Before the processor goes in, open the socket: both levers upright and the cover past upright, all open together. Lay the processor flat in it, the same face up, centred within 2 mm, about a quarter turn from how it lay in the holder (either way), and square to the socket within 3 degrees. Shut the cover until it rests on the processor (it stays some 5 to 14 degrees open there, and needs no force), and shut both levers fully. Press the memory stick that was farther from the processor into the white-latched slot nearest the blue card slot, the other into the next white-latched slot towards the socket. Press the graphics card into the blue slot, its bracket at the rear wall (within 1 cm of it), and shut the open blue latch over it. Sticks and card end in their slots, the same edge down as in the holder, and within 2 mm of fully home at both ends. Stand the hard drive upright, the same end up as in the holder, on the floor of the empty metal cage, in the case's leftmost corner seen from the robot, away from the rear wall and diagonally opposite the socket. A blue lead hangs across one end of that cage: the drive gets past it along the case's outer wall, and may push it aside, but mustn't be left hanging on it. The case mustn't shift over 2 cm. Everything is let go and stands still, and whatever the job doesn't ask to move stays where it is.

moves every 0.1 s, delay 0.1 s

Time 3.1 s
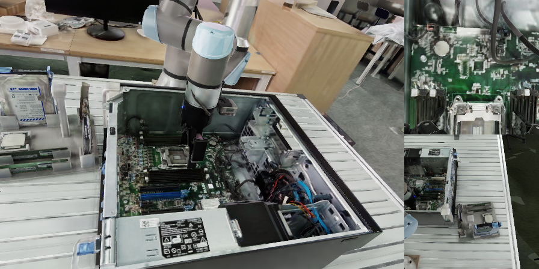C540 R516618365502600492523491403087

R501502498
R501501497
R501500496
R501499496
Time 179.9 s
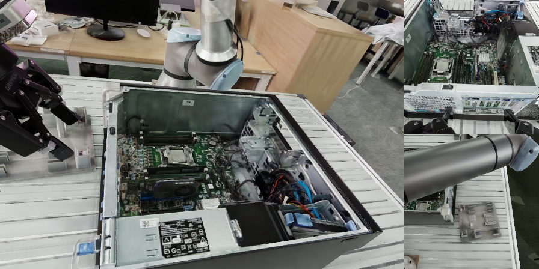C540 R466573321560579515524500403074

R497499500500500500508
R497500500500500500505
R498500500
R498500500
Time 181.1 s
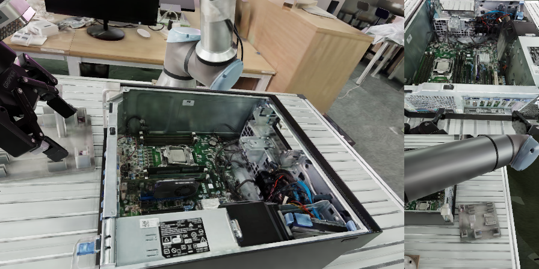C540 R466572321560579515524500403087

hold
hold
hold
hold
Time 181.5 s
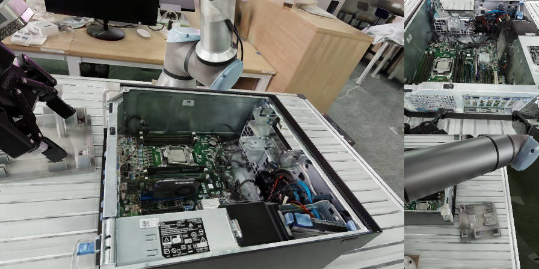C540 R466572321560579515524500403087

done
